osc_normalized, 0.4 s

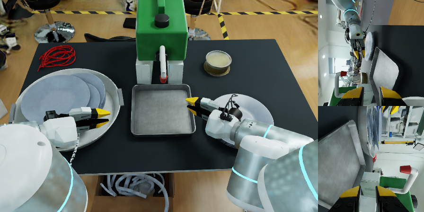R 656 -91 117, 59 77 -26, 14 22 96, 24. L 582 191 143, 40 -87 -30, -20 24 -95, 24. Camera 57 38 845, 63 -2 -78, -2 -100 1

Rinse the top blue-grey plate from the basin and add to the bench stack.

[-0.006, 0.144, 0.016, 0.020, -0.019, -0.062, 0.65, 0.020, 0.147, 0.016, -0.019, -0.027, -0.010, 0.65]
